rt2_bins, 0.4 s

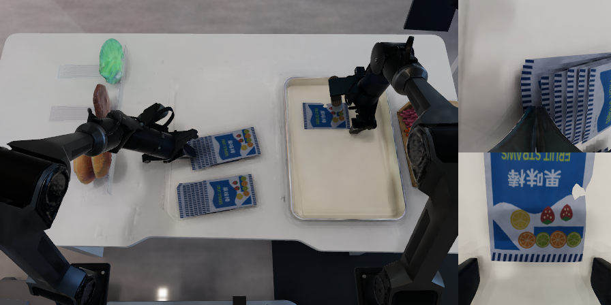R 407 -281 22, -2 6 -100, 100 2 -2, 85. L 301 106 19, 12 -56 -82, 18 -80 57, 0. Camera -25 -1 857, 36 2 -93, 1 -100 -1

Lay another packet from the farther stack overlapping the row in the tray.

0 117 163 144 131 128 137 37 128 128 128 128 128 128 255
